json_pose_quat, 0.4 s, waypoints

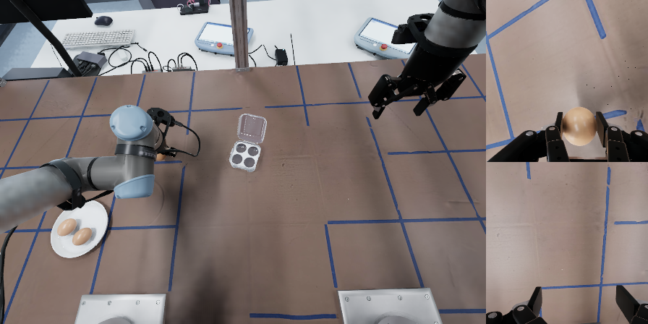R 512 -352 291, -14 -5 -99, -1 -100 6, 87. L 566 302 70, 29 22 -93, -31 -90 -31, 42. Camera 222 -14 694, 42 4 -91, -2 -100 -5
{"right": {"position": [0.512, -0.352, 0.291], "rotation": [0.027, 0.997, -0.006, -0.071], "gripper": 0.087}, "left": {"position": [0.566, 0.302, 0.070], "rotation": [0.139, -0.966, 0.179, -0.125], "gripper": 0.042}}

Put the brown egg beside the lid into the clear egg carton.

{"right": {"gripper": 0.088}, "left": {"position": [0.598, 0.113, 0.095], "rotation": [0.046, -0.931, 0.159, -0.325], "gripper": 0.032}}
